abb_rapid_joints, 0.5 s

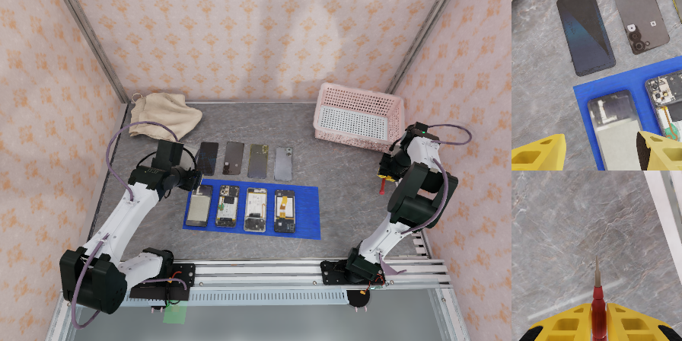R joints -28 104 78 -59 -3 -1, 317 -461 76, 10 -1 -99, -43 -90 -4, 10. L joints -12 64 53 -44 0 4, 281 225 156, 53 -16 -83, -33 -94 -4, 47. Camera -166 27 945, 50 -2 -86, -1 -100 2
T_ROB_R: MoveAbsJ [-27.6,103.5,78.5,-59.0,-2.7,-1.3], vmax, fine, tool0;
T_ROB_R: g_MoveTo 10.0;
T_ROB_L: MoveAbsJ [-12.4,64.1,52.7,-44.2,0.5,4.2], vmax, fine, tool0;
T_ROB_L: g_MoveTo 47.2;

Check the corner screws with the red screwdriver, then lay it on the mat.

T_ROB_R: MoveAbsJ [-15.7,101.5,81.5,-67.6,-9.4,17.1], vmax, fine, tool0;
T_ROB_R: g_MoveTo 0.0;
T_ROB_L: MoveAbsJ [-29.5,70.8,62.1,-46.3,-5.6,1.4], vmax, fine, tool0;
T_ROB_L: g_MoveTo 46.1;
